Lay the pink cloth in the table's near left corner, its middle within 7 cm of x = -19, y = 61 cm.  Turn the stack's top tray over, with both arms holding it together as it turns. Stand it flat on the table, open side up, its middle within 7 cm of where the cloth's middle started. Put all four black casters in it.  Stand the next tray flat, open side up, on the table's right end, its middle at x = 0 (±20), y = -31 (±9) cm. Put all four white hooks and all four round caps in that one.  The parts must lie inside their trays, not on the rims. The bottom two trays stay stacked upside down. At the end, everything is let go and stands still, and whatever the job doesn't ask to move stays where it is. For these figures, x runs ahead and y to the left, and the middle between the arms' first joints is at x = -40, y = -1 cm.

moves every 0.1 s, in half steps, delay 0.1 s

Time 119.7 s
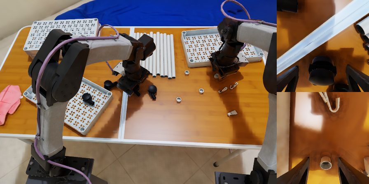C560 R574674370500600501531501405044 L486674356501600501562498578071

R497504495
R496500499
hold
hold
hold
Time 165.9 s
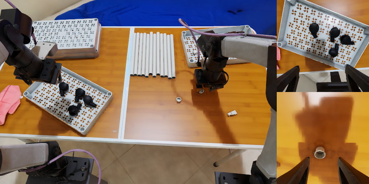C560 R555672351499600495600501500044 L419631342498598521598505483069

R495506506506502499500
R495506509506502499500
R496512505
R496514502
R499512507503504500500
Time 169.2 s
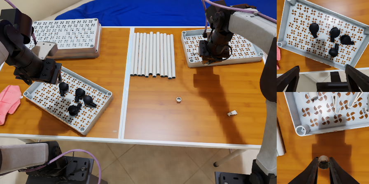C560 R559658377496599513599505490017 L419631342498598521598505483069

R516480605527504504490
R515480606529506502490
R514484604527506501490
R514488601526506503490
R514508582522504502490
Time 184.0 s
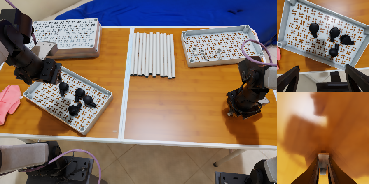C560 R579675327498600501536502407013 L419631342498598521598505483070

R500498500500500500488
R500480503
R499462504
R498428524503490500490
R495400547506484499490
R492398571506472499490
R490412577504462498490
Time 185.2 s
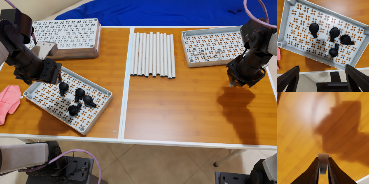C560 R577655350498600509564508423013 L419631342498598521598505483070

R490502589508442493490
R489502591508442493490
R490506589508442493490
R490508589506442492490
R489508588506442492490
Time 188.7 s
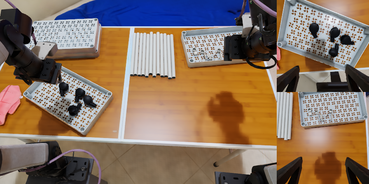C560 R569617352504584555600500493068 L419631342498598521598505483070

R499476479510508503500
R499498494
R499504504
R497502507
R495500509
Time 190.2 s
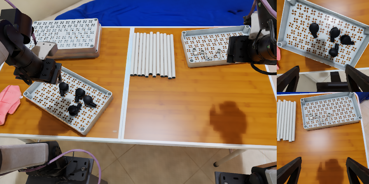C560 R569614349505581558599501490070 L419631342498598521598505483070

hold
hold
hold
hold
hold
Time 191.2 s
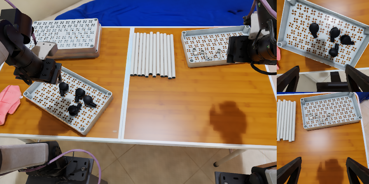C560 R569614349505581558599501490070 L419631342498598521598505483070

hold
hold
hold
hold
hold
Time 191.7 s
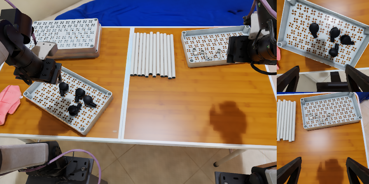C560 R569614349505581558599501490070 L419631342498598521598505483070

done
